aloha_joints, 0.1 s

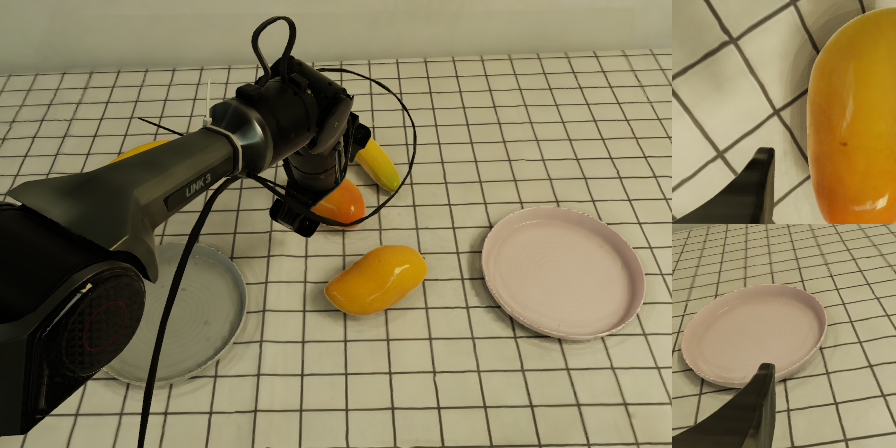R joints -5 0 2 7 21 5, 177 -300 146, 94 -4 -34, -9 -99 -14, 100. L joints -34 126 -105 15 51 -98, 479 65 73, 40 -1 -92, 78 -51 35, 93. Camera 23 31 579, 62 3 -78, 0 -100 -4
[-0.594, 2.201, -1.829, 0.269, 0.886, -1.713, 0.93, -0.092, -0.003, 0.030, 0.122, 0.360, 0.079, 1.00]

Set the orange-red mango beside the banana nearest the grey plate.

[-0.581, 2.269, -1.856, 0.275, 0.823, -1.722, 0.92, -0.092, -0.003, 0.030, 0.122, 0.360, 0.079, 1.00]
